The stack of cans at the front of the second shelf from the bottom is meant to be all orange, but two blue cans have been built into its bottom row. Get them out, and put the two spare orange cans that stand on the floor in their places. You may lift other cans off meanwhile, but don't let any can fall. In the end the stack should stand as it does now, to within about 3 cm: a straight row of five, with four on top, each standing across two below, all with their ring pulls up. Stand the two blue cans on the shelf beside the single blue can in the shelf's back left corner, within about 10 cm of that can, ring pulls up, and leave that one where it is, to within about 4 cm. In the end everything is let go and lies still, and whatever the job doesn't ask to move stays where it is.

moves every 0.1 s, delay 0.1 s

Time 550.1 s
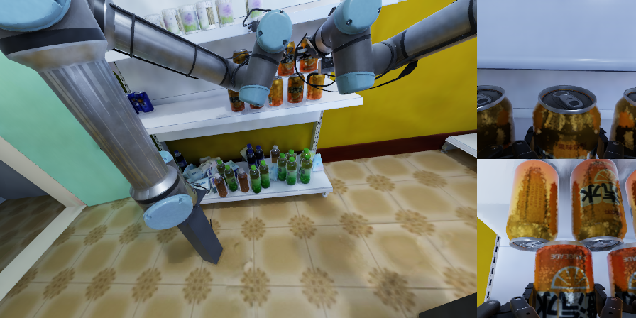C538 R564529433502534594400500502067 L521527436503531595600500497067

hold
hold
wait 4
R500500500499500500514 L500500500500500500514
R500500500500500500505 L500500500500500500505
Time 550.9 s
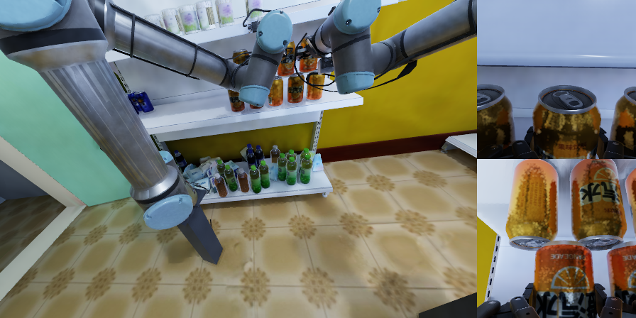C538 R564529433503534594400500503067 L521527436503531595600500497067

R500499500500500500505 L500499500500500500505
R500499500500500500505 L500499500500500500505
R500495494 L500496494
R500492488 L499492489
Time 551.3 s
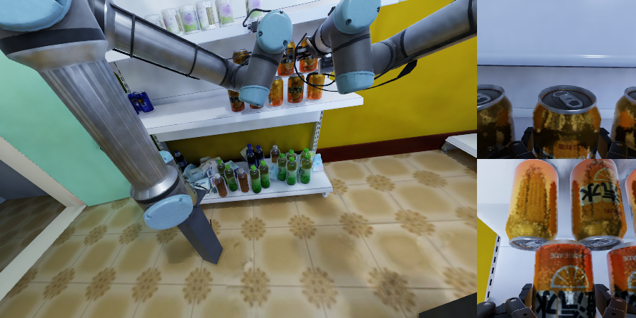C538 R564529434503534594400500503072 L521528436503531595600500497071

R500486478 L499485478
R500482469 L499479470
R500477463 L499475463
R499475459 L499472459
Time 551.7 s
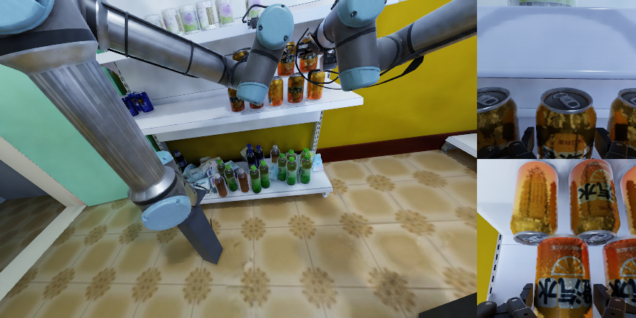C538 R564525429502534594400500503072 L521525431503531595600500497071

R499474457 L499471457
R499474456 L499471457
R499477461 L499474462
R500480467 L500477467
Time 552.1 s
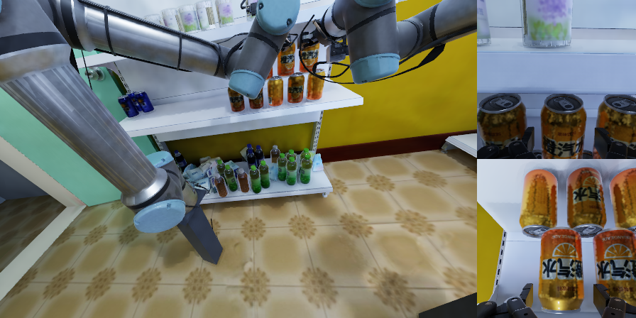C538 R563518419502534594400500503072 L521518422503531595600500497071

R500487477 L500484477
R500493485 L500489486
R500497492 L500494492
R500500496 L500497496
